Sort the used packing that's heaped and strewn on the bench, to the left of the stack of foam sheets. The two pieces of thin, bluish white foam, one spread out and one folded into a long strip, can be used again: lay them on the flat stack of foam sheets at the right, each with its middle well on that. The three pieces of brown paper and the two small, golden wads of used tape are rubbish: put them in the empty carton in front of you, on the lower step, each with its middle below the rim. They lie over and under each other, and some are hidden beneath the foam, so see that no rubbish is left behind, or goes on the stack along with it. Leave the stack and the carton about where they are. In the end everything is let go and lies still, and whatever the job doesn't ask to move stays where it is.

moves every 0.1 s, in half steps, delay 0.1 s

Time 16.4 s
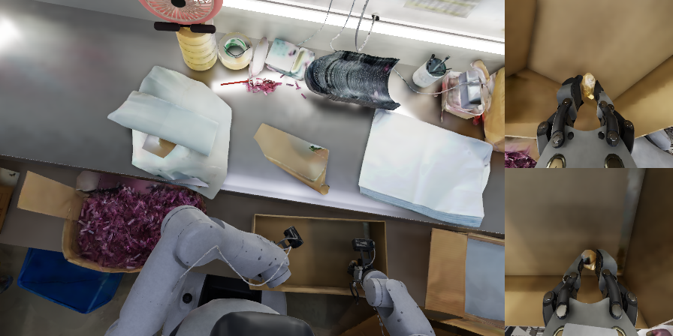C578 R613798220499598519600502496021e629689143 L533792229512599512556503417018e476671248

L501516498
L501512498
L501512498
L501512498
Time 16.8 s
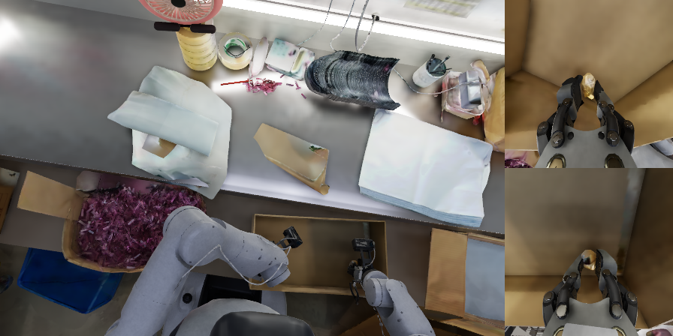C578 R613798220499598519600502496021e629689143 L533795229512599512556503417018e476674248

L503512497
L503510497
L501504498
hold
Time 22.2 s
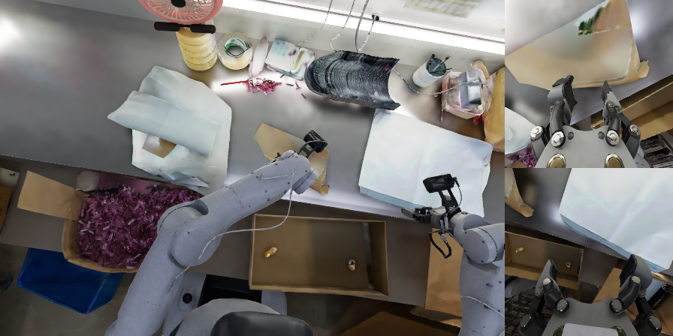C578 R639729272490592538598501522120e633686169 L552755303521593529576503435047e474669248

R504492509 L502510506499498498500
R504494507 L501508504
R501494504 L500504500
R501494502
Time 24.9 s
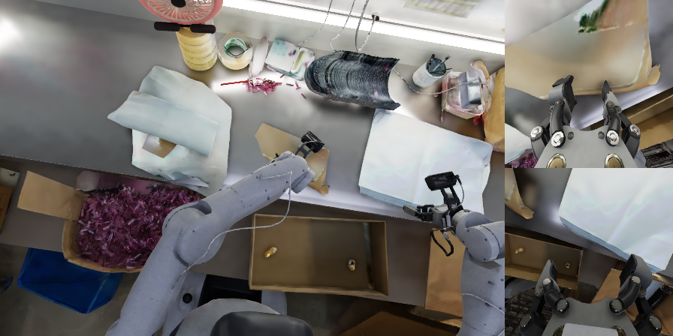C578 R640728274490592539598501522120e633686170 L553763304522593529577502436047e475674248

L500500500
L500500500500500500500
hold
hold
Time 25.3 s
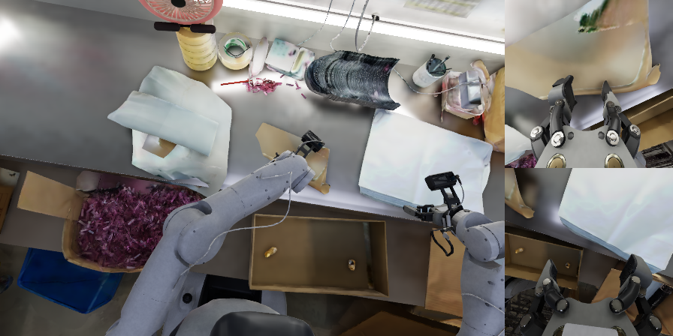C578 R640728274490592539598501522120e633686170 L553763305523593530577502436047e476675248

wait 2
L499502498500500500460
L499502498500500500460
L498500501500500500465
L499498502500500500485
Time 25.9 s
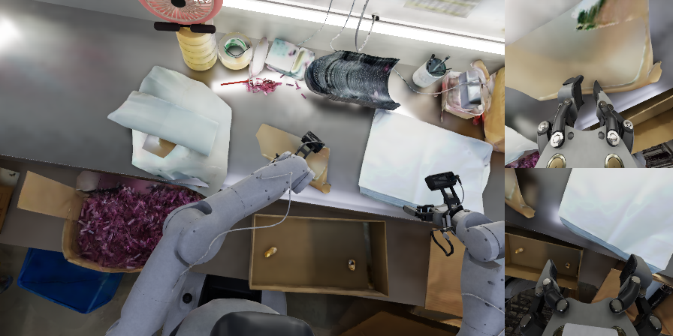C578 R640728274490592539598501522120e633686170 L553763304523593529577501436012e476675248

L501498502500500500493
L501500502500500500493
L500500500500500500493
hold
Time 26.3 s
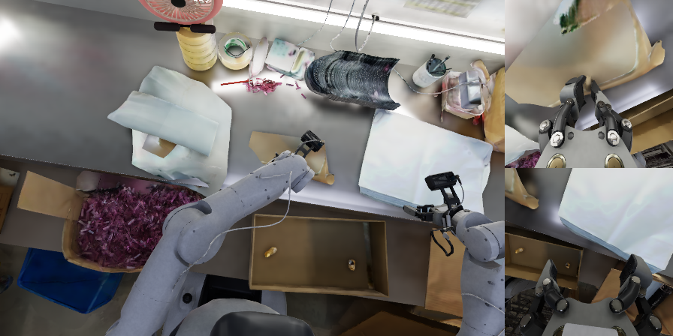C578 R640728274490592539598501522120e633686170 L553763305523593530577501437008e476675248

hold
hold
hold
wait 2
L503452487493498498493
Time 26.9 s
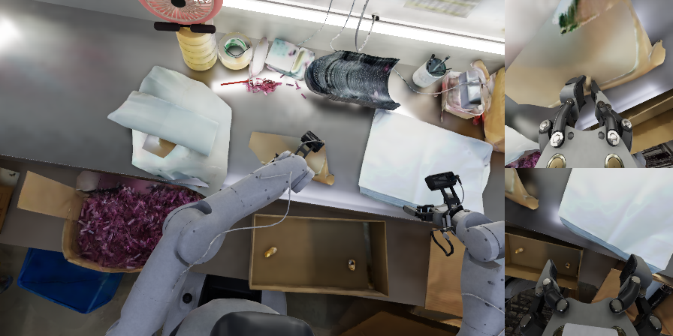C578 R640728274490592539598501522120e633686170 L553763305523593529577501436008e475674248

L505406472486496495493
L510380466485494491493
L510386458483492492493
L513402439481494493493
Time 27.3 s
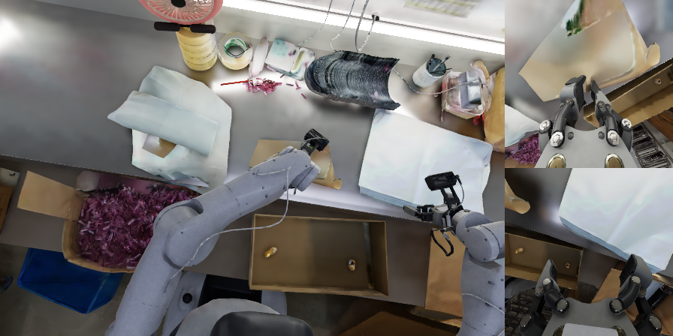C578 R640728274490592539598501522120e633686170 L554746298525595521579493440008e472664248

L515414426481494491493
L515442424483496492493
L513462430488496495493
L511474433488496495493
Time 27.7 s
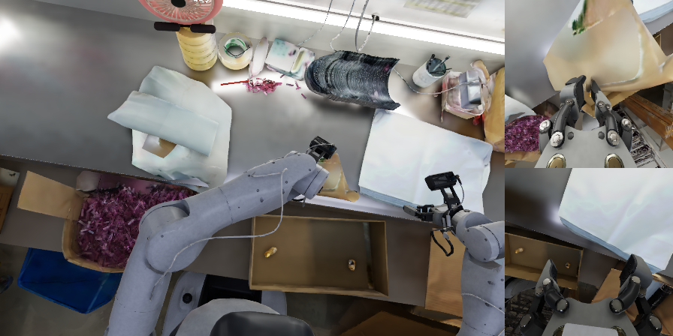C578 R640728274490592539598501522120e633686170 L556731284529595510581481445008e467655248

L513482430488498495493
L511490431490498494493
L512494429490498494493
L512496427489496497493
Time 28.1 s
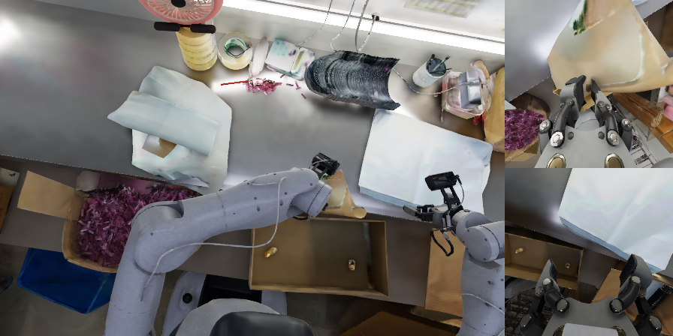C578 R640728274490592539598501522120e633686170 L559728270532595503582474449008e463652248

L512498427489496497493
L512498429490498494493e497480490
L512500429488498495493e501474487
L509500431491498498493
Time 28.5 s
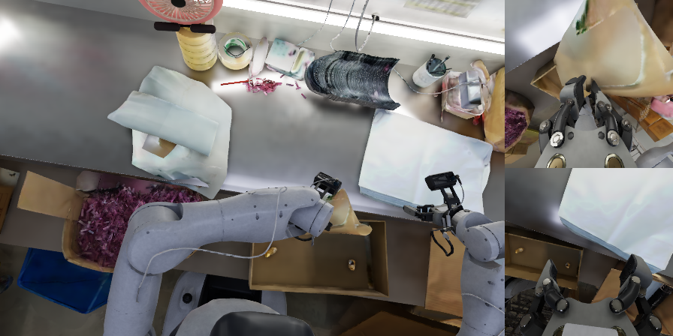C578 R640728274490592539598501522120e633686170 L562728255535593496582467454008e462651247

L510502429491498498493
L512506427491498496493
L511514425488496495493e508486490
L510516427486496495493e512478484
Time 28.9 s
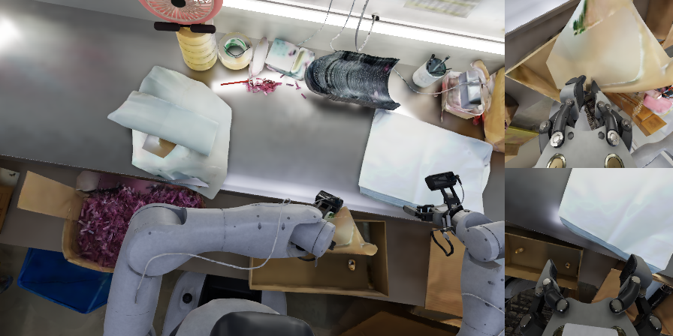C578 R640728274490592539598501522120e633686170 L564728240538592491583462458008e462650247

L505530441492498500493
L507542442492498500493
L507548440491498498493
L505556449496498501493e532506489
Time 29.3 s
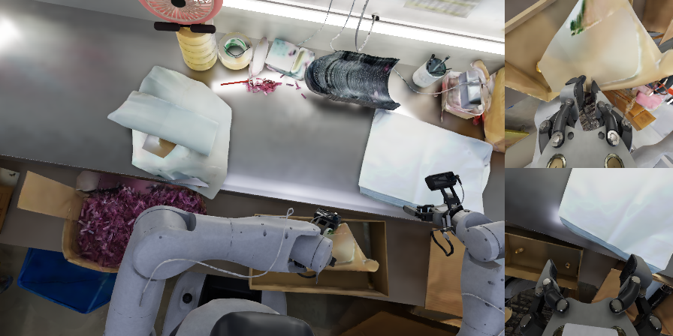C578 R640728274490592539598501522120e633686170 L566734228540591486583458463008e466650245

L504566460500498506493e542506485
L499570471504500509493
L499570480502498508493
L499574488502498506493
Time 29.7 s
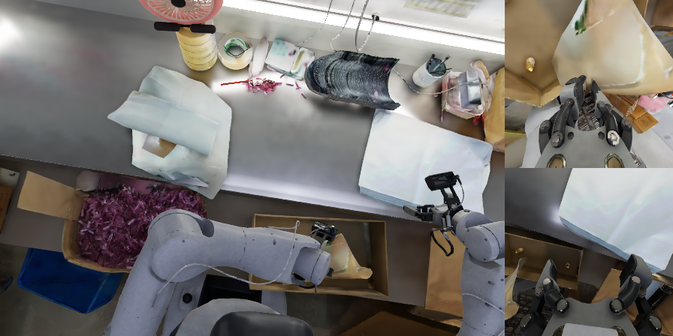C578 R640728274490592539598501522120e633686170 L567747221537592487585461464008e472653244

L500574492502498506493
L498576492502498506493
L500576492502498506493e520562507
L498576492502498506493e519566507
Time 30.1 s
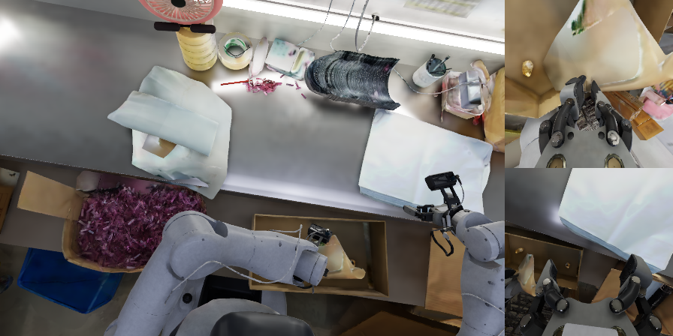C578 R640728274490592539598501522120e633686170 L567761220534594489587465465008e478661244

L501574487499498504493
L499574490502498506493
L498570492502498506493
L498546494
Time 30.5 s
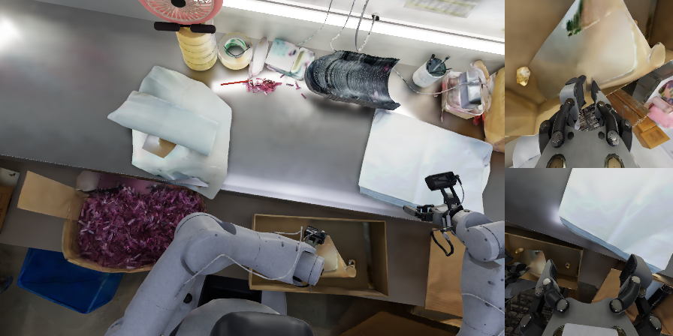C578 R640728274490592539598501522120e633686170 L567776218530595490589468466008e482672244

L499536496
L501536498502500501493
L499536496
L501528496501500504493
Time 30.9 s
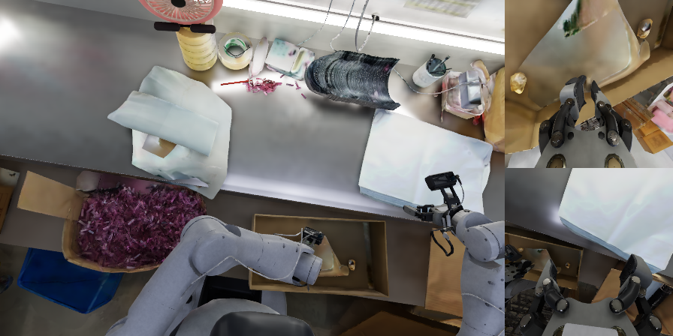C578 R640728274490592539598501522120e633686170 L567784218529595491589470466008e485677242

L501524498
L501520496e502520499
L499516496e500518500
L499512498
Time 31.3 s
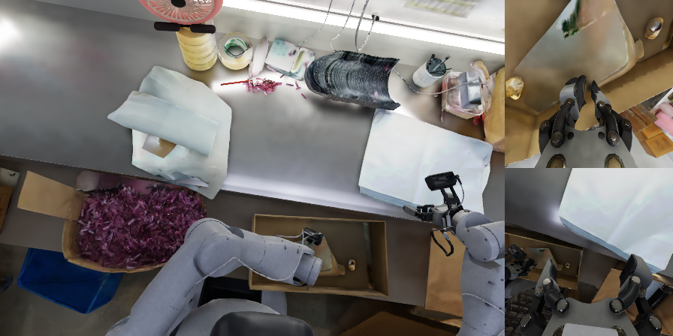C578 R640728274490592539598501522120e633686170 L567788217527596492589472465008e486680241

L501512502
L500512500
L499512496501498502493
L499510496
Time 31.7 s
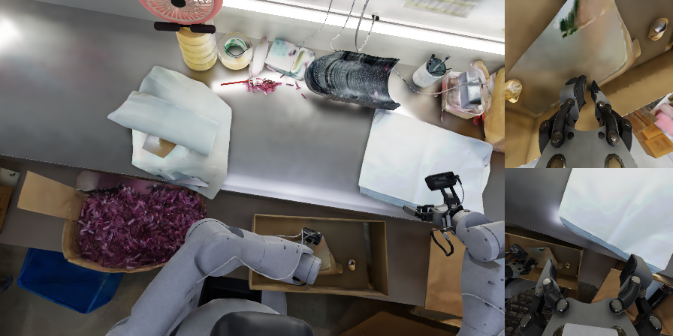C578 R640728274490592539598501522120e633686170 L567790217527596492590472466008e487682241

L499506498
L500502500
hold
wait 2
L499500498500500500530
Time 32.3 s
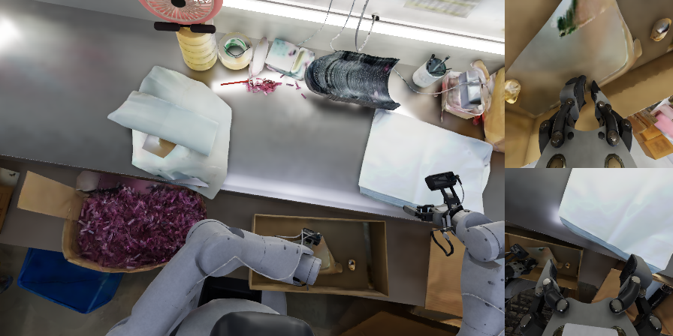C578 R640728274490592539598501522120e633686170 L567791217527596492590472467008e487683241

L499500498500500500530
L500500500500500500523
L500500500500500500506
hold
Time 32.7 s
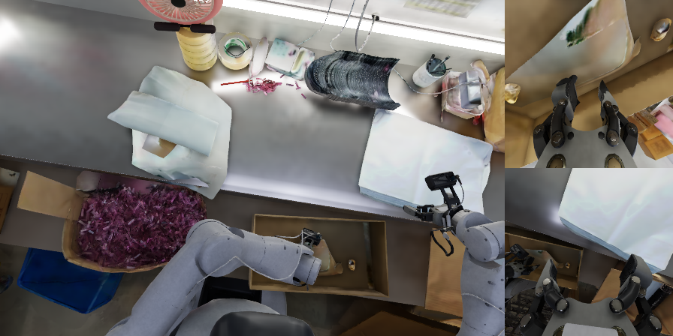C578 R640728274490592539598501522120e633686170 L567791217527596492590472467036e487683241

hold
hold
hold
hold
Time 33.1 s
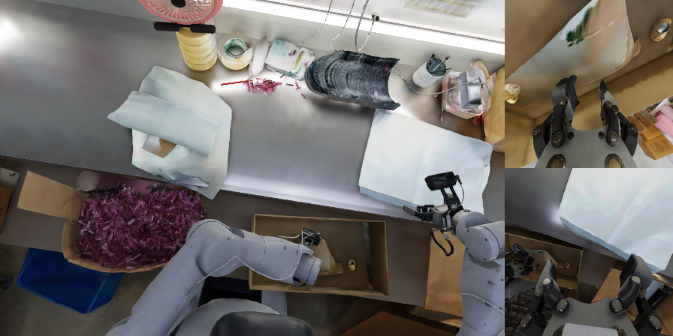C578 R640728274490592539598501522120e633686170 L567791217527596492590472467036e487683241

hold
hold
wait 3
L498454501500500500524
L495406503500500500524
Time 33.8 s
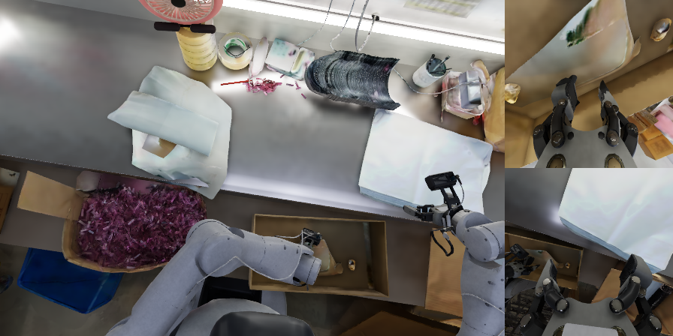C578 R640728274490592539598501522120e633686170 L566790217526596492590473466041e486681241

L493382519502496499515
L484384527504492501500
L477386529507490502500
L473386532507488502500
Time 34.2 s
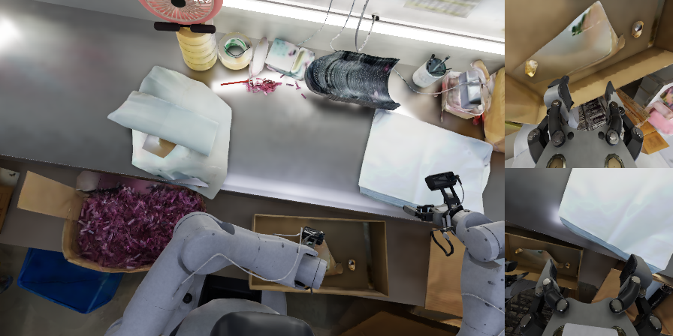C578 R640728274490592539598501522120e633686170 L563769219524597494592475470060e480667244

L465392538507488502500e459396486
L458398544509486504500e458386474
L446416560512486505500
L440430563509488504500
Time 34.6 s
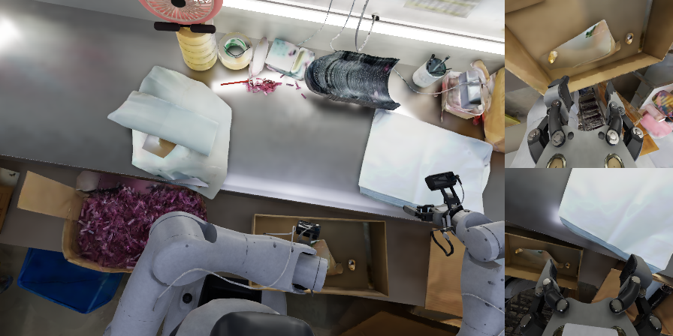C578 R640728274490592539598501522120e633686170 L555749226521598501595479477060e471649242

L441454557505488503500e450430476
L445470550505490503500e466434466
L446480554507492504500
L447484551505492503500
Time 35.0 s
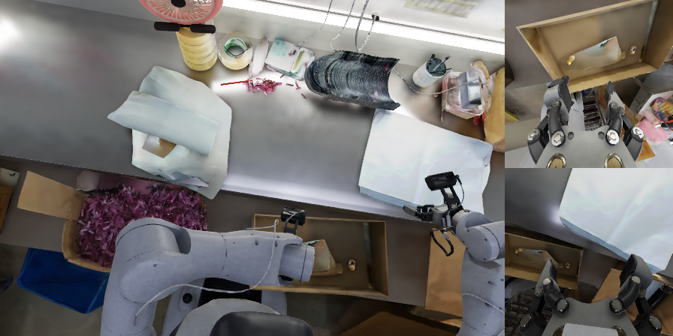C578 R640728274490592539598501522120e633686170 L543740237518598506597483483060e462637238

L445490550505492503500e468466480
L446492547503492503500e476464473
L445490552505492503500
L444492554505490503500
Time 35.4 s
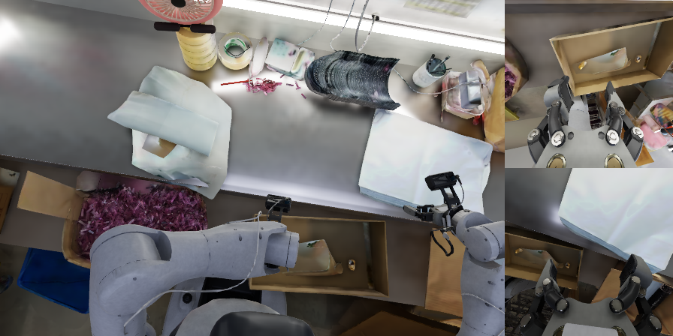C578 R640728274490592539598501522120e633686170 L533739246516598510598486488060e456631236

L446492547503492503500
L446492547503492503500e476478481
L445492550505490503500e479476477
L445492550505492503500
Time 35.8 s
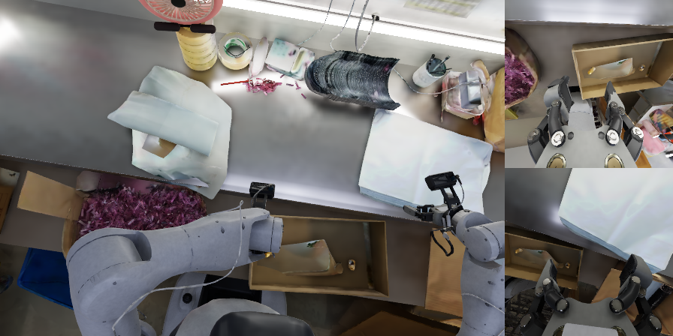C578 R640728274490592539598501522120e633686170 L522737256513598513599488493060e449628234

L446492547504492501500
L445492550504492501500
L448492547503492503500e480488487
L448492547503492503500e484488486
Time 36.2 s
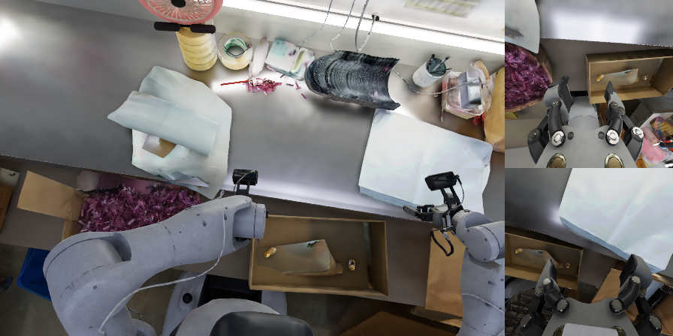C578 R640728274490592539598501522120e633686170 L511736266510598516599490498060e443626233

L445490552505492503500
L446492547504490501500
L449492549504490501500
L447492549504492501500
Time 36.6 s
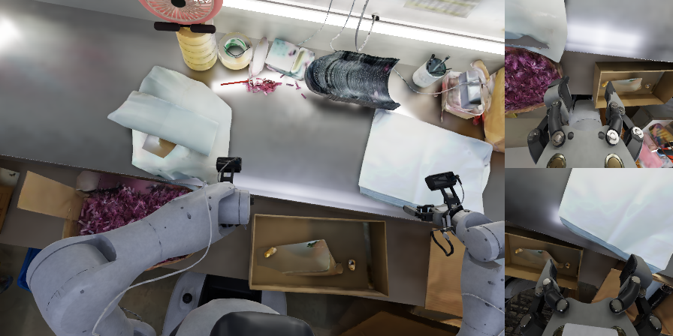C578 R640728274490592539598501522120e633686170 L500735275506598519600493503060e439625231

L448490547504492501500
L448490547503492503500
L447490549503492503500
L447492549504492501500
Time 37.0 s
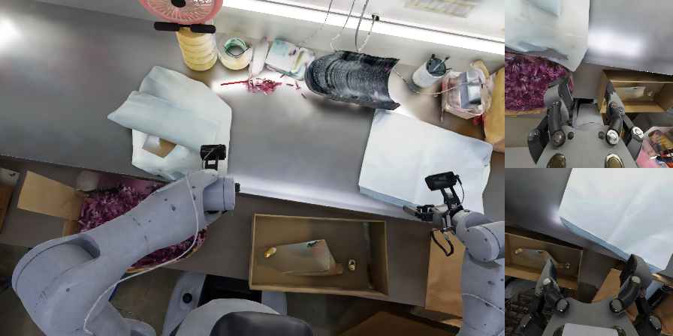C578 R640728274490592539598501522120e633686170 L490734284503598522600495508060e435625231

L446492547504490501500
L445492550502490501500
L449492549504492501500
L446492547505492503500
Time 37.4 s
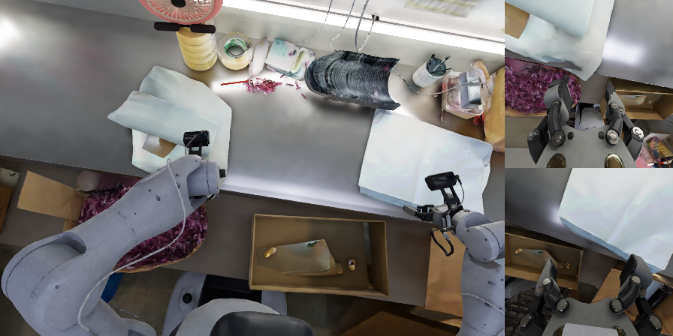C578 R640728274490592539598501522120e633686170 L479733294500597525599496513060e431626231

L444494546503492503500
L446494547502492501500
L446494547502492501500
L444494548505490503500
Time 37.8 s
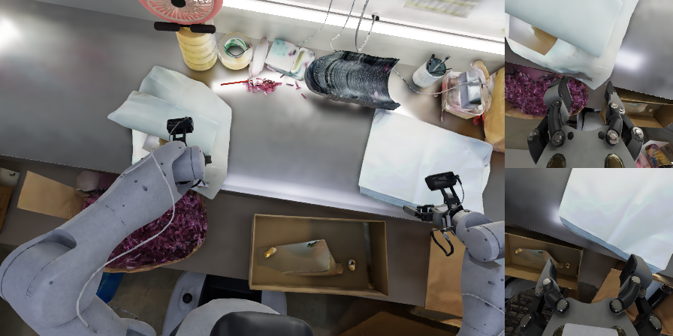C578 R640728274490592539598501522120e633686170 L468731303497596527598498518060e429627232

L446494547505490503500
L446498545502492501500
L444502548502492501500
L444504546505492503500
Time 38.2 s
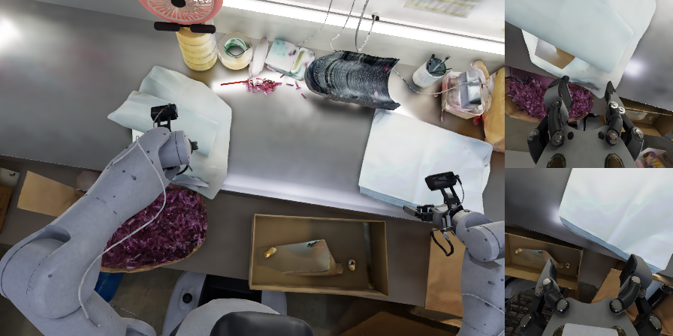C578 R640728274490592539598501522120e633686170 L458731313493595529597500524060e428629234

L448512545505492503500
L448518545503492503500
L451520540502492501500
L467512525e485520514
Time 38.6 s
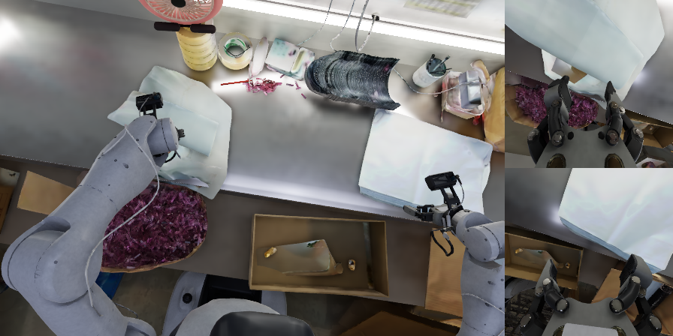C578 R640728274490592539598501522120e633686170 L447733322489594532596501529060e427633238

L474514519501496502500
L478516518502496501500
L478516518502496501500
L479512516
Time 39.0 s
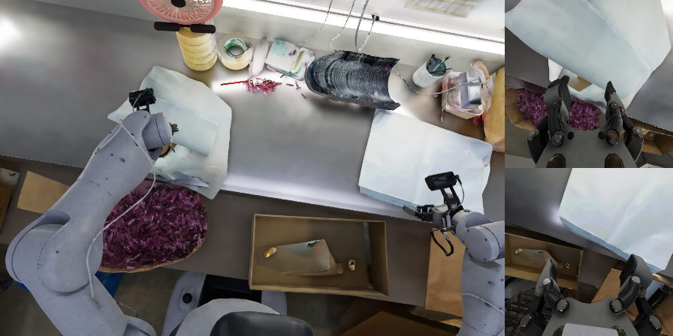C578 R640728274490592539598501522120e633686170 L442736326487594533595502532060e425637240

L485510512500496500500
L486510510
L489508507
L491506506
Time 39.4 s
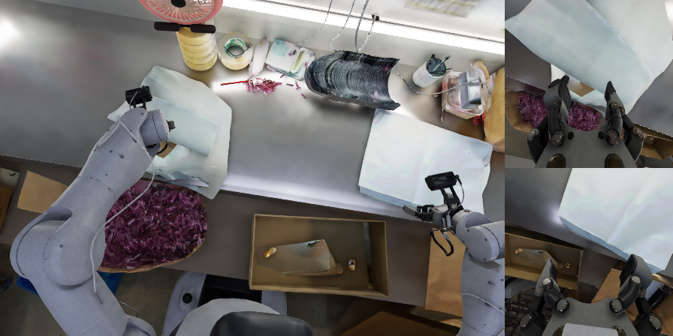C578 R640728274490592539598501522120e633686170 L439738328486593533594502534060e425639242

L491504506502498499500
L489506507
L489506505
L493504504
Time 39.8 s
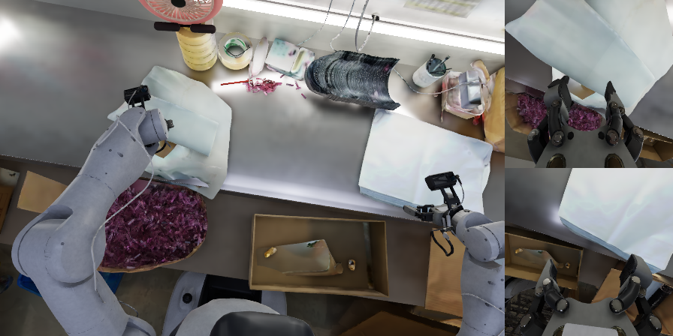C578 R640728274490592539598501522120e633686170 L438739330486593533594502534060e425640242

L497500503
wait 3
L498504501
L498508501
L498512501
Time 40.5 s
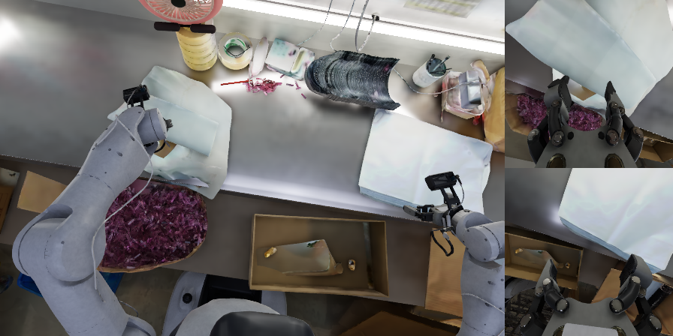C578 R640728274490592539598501522120e633686170 L437740330486593533594502534060e425641243

L498510501
L498510501
L501510502
L500510500
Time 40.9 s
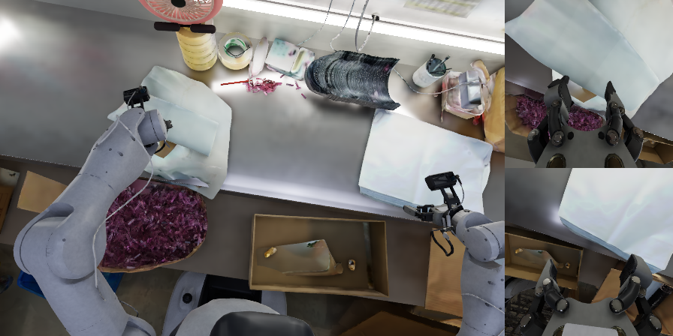C578 R640728274490592539598501522120e633686170 L437742330486593533594502534060e425642243

L502508501
L502508501
L502510499
L502510501
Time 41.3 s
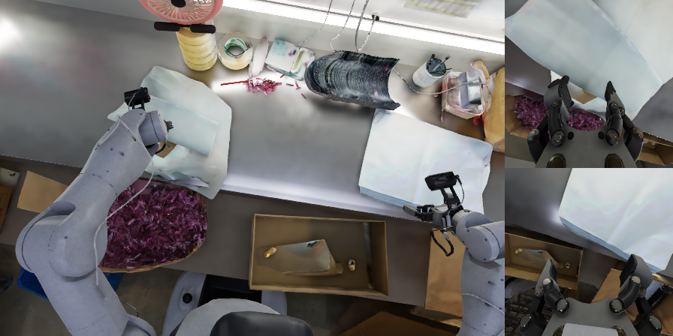C578 R640728274490592539598501522120e633686170 L437744330486593533594502534060e425643244

L502510499
L502510499
L502510501
L502512499
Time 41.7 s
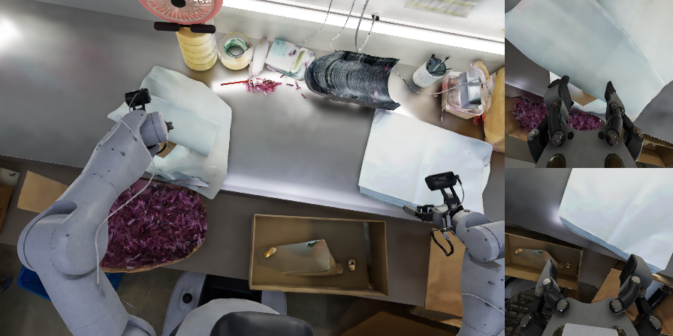C578 R640728274490592539598501522120e633686170 L437746330486593533594502534060e425643245

L500510500
L501508502
L502510501
L502510501
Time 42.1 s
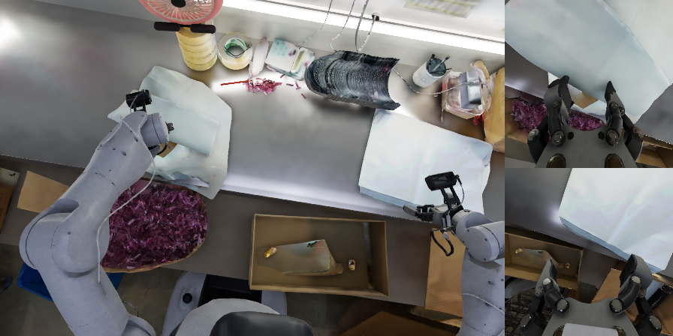C578 R640728274490592539598501522120e633686170 L437748330486593533594502534060e425645245

L502510499
L502508499
L502510499
L502512499
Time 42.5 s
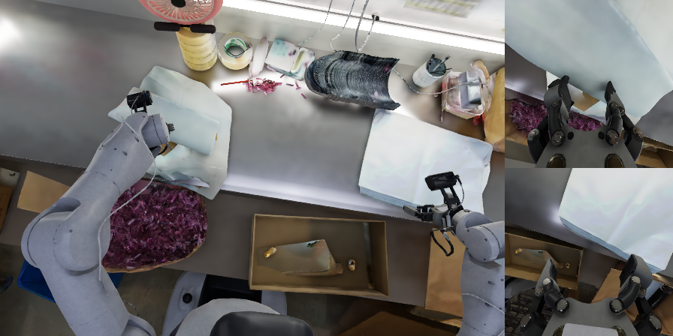C578 R640728274490592539598501522120e633686170 L437749330486593533594502534060e425646246

L502510499
L502510499
L501510502
L500512500
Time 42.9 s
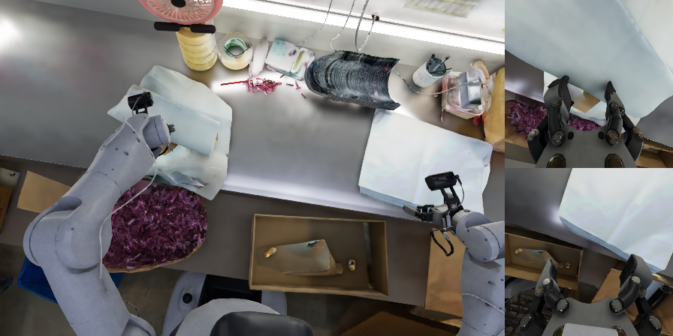C578 R640728274490592539598501522120e633686170 L437751330486593533594502534060e425647246

L502510499
L502510499
L502512499
L500500500
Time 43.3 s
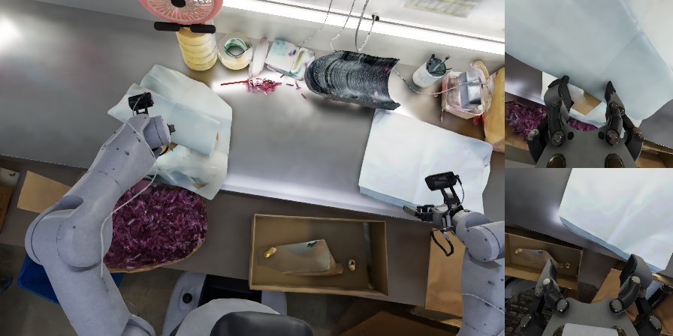C578 R640728274490592539598501522120e633686170 L437753331486593534594502534060e425647247

L500500500
hold
hold
hold
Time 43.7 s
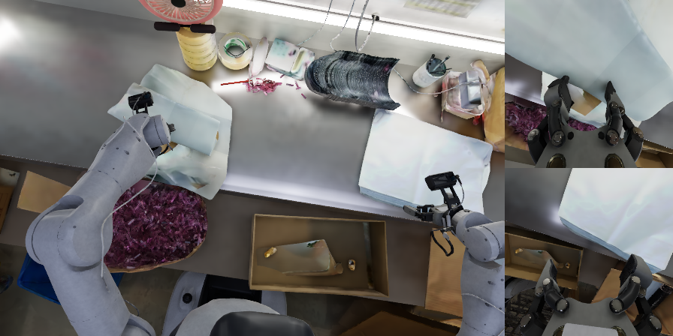C578 R640728274490592539598501522120e633686170 L437752331486593534594502535060e425648247

hold
L499502498500500500460
L499502498500500500460
L499502498500500500460
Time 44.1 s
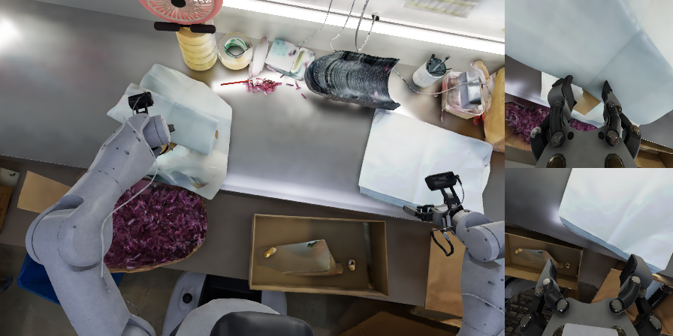C578 R640728274490592539598501522120e633686170 L437753331486593534594502534039e425648247

L500502500500500500471
L501498502500500500483
L501498502502500499492
L501498502502500499492
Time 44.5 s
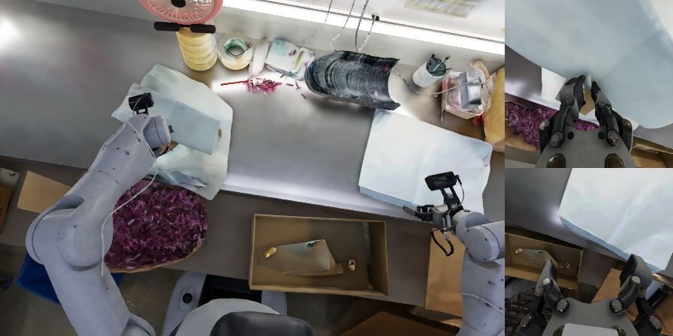C578 R640728274490592539598501522120e633686170 L437753330486593533594502534009e425648247

L500498500500500500492
hold
hold
hold
